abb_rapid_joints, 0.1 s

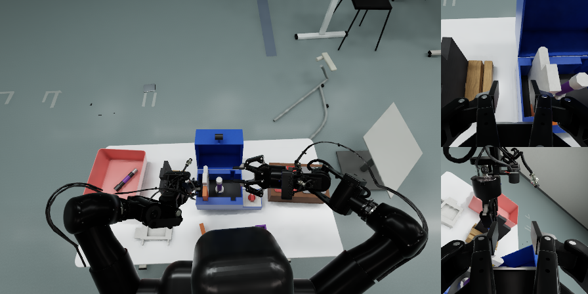R joints 111 -57 -28 100 -114 -35 25, 358 -53 386, 20 95 -22, 77 -1 63, 44. L joints -122 28 42 -117 17 16 36, 413 134 208, 64 -11 -76, -9 -99 6, 42. Camera 32 2 1157, 49 -1 -87, -3 -100 -1
T_ROB_R: MoveAbsJ [110.8,-56.9,-28.2,99.5,-114.0,-35.3,25.1], vmax, fine, tool0;
T_ROB_R: g_MoveTo 43.6;
T_ROB_L: MoveAbsJ [-121.9,27.8,41.5,-117.0,16.8,16.3,36.0], vmax, fine, tool0;
T_ROB_L: g_MoveTo 42.1;

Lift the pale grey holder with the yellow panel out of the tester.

T_ROB_R: g_MoveTo 44.1;
T_ROB_L: MoveAbsJ [-122.7,14.1,36.3,-112.1,6.8,21.0,41.0], vmax, fine, tool0;
T_ROB_L: g_MoveTo 43.3;
